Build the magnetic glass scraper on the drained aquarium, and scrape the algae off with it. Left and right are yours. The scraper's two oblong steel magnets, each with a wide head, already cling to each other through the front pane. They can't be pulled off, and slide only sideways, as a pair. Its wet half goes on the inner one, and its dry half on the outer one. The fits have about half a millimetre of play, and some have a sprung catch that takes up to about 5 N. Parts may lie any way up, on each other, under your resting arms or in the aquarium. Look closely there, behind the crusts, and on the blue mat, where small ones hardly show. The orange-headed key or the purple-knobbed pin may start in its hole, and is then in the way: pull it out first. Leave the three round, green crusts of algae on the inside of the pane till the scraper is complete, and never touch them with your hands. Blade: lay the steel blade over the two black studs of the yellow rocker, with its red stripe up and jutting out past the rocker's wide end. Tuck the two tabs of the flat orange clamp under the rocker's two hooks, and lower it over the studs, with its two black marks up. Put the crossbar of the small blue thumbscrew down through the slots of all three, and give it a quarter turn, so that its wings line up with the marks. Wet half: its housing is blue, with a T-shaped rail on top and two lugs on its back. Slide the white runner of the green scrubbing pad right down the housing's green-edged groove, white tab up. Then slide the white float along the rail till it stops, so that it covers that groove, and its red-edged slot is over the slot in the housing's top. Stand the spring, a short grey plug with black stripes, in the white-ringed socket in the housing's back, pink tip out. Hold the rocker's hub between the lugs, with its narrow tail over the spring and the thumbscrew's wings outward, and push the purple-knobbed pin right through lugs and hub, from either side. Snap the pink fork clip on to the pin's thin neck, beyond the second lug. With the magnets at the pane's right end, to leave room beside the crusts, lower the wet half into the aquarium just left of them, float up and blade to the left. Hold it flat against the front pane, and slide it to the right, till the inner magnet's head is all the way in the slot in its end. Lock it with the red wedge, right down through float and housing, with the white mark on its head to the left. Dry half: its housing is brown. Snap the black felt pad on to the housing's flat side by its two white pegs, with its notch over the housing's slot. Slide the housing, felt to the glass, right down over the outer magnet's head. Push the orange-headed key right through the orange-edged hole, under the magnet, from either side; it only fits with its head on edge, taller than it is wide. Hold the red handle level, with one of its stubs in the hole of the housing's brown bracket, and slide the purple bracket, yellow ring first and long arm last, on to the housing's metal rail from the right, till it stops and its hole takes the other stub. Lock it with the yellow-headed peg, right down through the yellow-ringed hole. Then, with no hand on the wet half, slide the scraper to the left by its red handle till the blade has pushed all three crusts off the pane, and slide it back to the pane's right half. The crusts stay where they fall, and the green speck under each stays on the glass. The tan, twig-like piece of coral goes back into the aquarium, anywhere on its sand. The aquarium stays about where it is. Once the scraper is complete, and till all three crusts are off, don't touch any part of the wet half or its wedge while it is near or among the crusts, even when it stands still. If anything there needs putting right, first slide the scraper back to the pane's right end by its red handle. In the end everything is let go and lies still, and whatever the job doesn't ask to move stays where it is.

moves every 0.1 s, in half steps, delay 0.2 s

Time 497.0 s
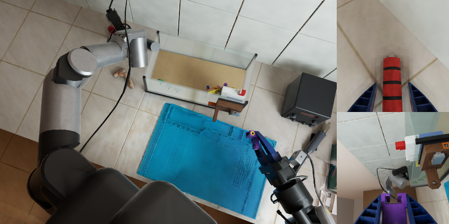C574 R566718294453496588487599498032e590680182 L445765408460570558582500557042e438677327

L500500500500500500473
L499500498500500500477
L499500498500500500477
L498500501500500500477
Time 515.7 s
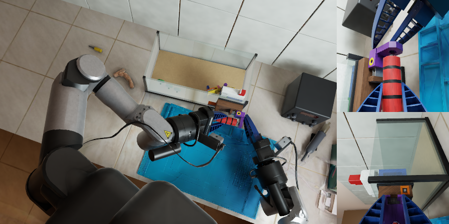C574 R566741315469499595500600501023e580700197 L548743313582549530482572432024e442683326

R486500504
R489500502
R496500500
hold
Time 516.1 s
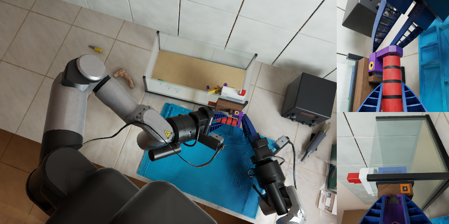C574 R564741315469499595500600501023e580700197 L548743313582549530482572432024e442683326

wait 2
L498502501500500500514
L498502501500500500508
L498500501500500500505
L503494501
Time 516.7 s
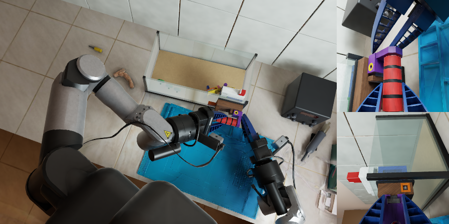C574 R564741315469499595500600501023e580700197 L548744313582549530482571432032e441683326

L503494501
L502494499
L502494499
L503494501
L503494501
L502494499
L502494499
L503494501
L503494501
L502494499
L502494499
L503494501
L503494501
L502494499
L502494499
L503494501
L503494501
L502494499
L502494499
L503494501
L503494501
L502494499
L502494499
L503494501
L503494501
L502494499
L502494499
R496500500 L503494501
R490500504 L503494501
R488500503 L502494499
R490498504 L502494499
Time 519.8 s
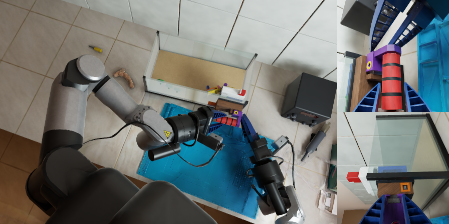C574 R564741315469499595500600501023e579701197 L548744313582549530482571432031e441683326

R494498501 L503494501
R494498501 L503494501
R495498499 L503494498
R495498499 L502494499
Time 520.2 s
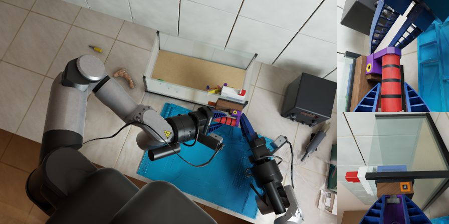C574 R563741316470499595500600501023e579701197 L548744314582549530482571432031e441683326

R496498500 L503494498
R496498500 L504494500
R496498500 L503494498
R496500500 L503494498
R496500500 L503494498
R495498499 L503494498
R495498499 L503494498
R496498500 L502496499
R496498500 L502496499
R496498500 L503496501
R496500500 L503496501
R496500500 L503496501
R496500500 L502496499
R496500500 L502496499
R496500500
R496500500
R496500500
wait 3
R497500499500500500516
R499500498500500500516
R502500499500500500509
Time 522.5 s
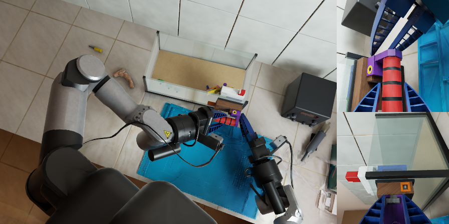C574 R562741316469499595500600501029e579701197 L548743313582549530482571432031e441683326

R504502500
R507500500
R509502499
R511502498
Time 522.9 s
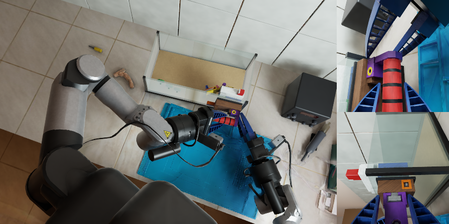C574 R561741316468499595499600501038e579701197 L548743313582549530482571432031e441683326

R510502501
R510502501
R509500499
R509500499
R512500500
R512502500
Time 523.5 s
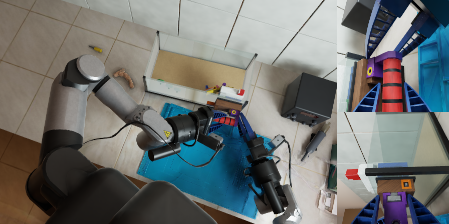C574 R561741316468499595499600501038e579701197 L548743313582549530482571432031e441683326

R512502500
R512502500
R512502500
R511500498
R511500498
R512500500
R512502500
R512502500
R513502499
R513502499
R512502500
R512502500
R511500498
R509500499
R510500501
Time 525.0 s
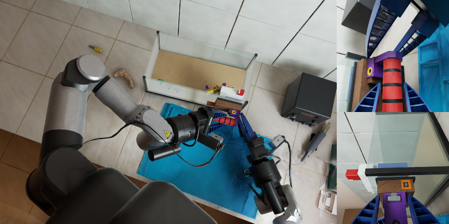C574 R561741316468499595499600501038e579701197 L548743313582549530482571432031e441683326

R512502500
R512502500
R512502500
R512502500
R512502500
R512502500
R518502480e506494482
R528502443e513486452
R534504432e515484444
R524504462e508490467
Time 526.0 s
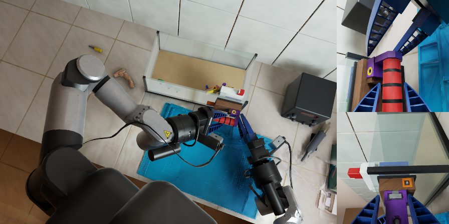C574 R562741311468498595499600502038e580700195 L548743313582549530482571432031e441683326

R513500490
R509498499
R512500500
R512500500
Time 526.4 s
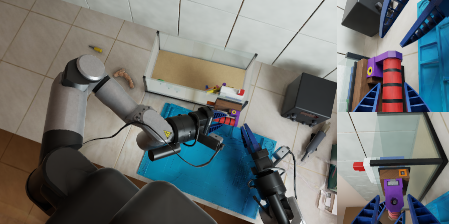C574 R564741306468499595499600501038e581699190 L548743313582549530482571432031e441683326

R512500500
R512500500
R512500500
R512500500
R511500498
R511500498
R509502499
R509502499
R509500499
R507500500
R507500500
R507500500
R507500500
R507500500
R506502499
R503502498
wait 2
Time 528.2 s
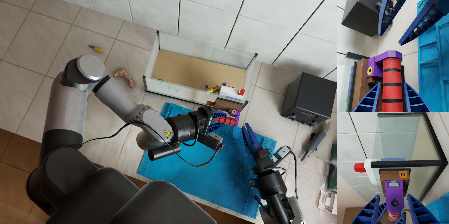C574 R565741306469499595500600501038e581699189 L548743313582549530482571432031e442682326

hold
L494474478
L488448453
L493422458
L498410478
L501396495
L501394497
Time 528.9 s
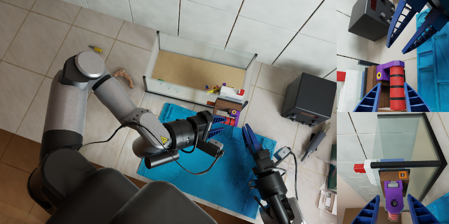C574 R565741306469499595500600501038e581699189 L546730307581550530482571432031e443676327

L503392501
L503390501
L504390500
L504390500
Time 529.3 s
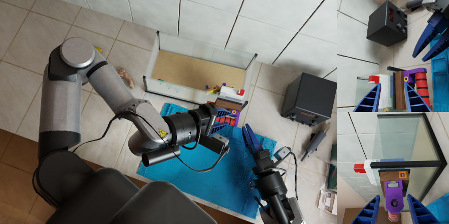C574 R565741306469499595500600501038e581699189 L545708306581550530482571432031e442662328

L502390499
L503388498
L504432500
L504474502
